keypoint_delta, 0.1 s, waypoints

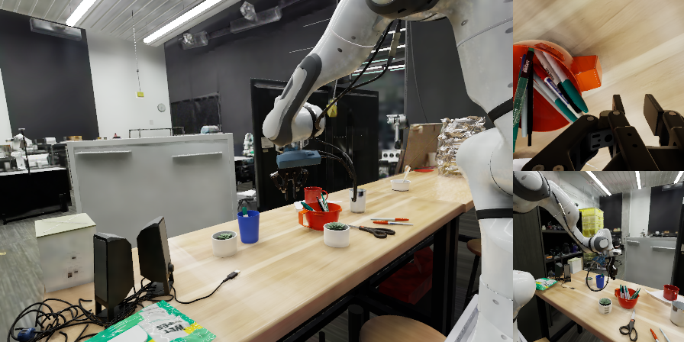R 110 210 896, 3 98 19, -99 6 -11, 27. Camera 351, -1 13 99, 100 5 0

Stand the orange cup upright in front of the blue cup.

R563499520493503494484499492
